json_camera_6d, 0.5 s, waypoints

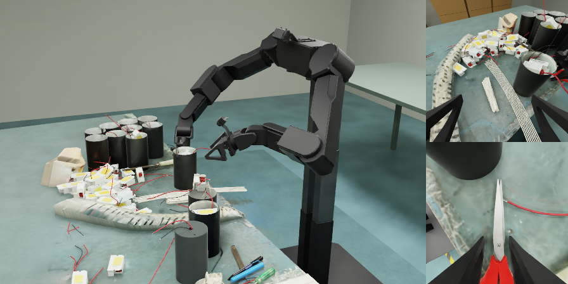R -134 117 2167, -6 99 -12, -99 -4 11, 33. L -8 35 1844, -88 36 30, 18 -33 93, 98. Camera 866, 0 -94 -34
{"right": {"position": [-0.134, 0.117, 2.167], "rotation": [-0.101, -0.124, -0.987, -0.993, -0.043, 0.107], "gripper": 0.033}, "left": {"position": [-0.008, 0.035, 1.844], "rotation": [-0.430, -0.874, -0.228, 0.184, -0.332, 0.925], "gripper": 0.098}}

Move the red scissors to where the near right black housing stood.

{"right": {"position": [-0.136, 0.122, 2.166], "rotation": [-0.105, -0.121, -0.987, -0.993, -0.042, 0.111], "gripper": 0.000}, "left": {"position": [-0.008, 0.035, 1.844], "rotation": [-0.429, -0.874, -0.228, 0.184, -0.332, 0.925], "gripper": 0.100}}
